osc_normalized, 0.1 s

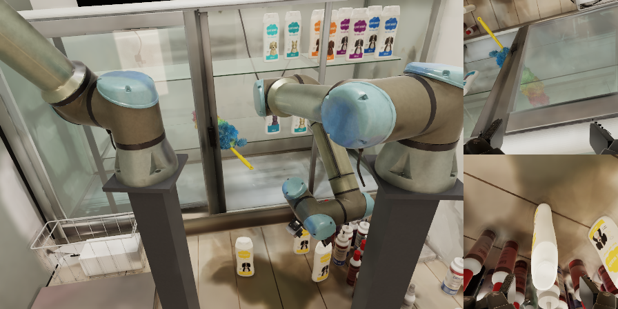R 239 -178 245, 25 -34 -90, 80 60 0, 67. L 374 364 1096, 46 0 -89, 1 100 1, 88. Camera -566 2 1048, 86 14 -48, 12 -99 -6

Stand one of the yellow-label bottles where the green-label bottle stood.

[0.010, -0.007, -0.031, 0.000, 0.000, -0.016, -0.51, 0.000, 0.000, 0.000, 0.000, 0.000, 0.000, -1.00]
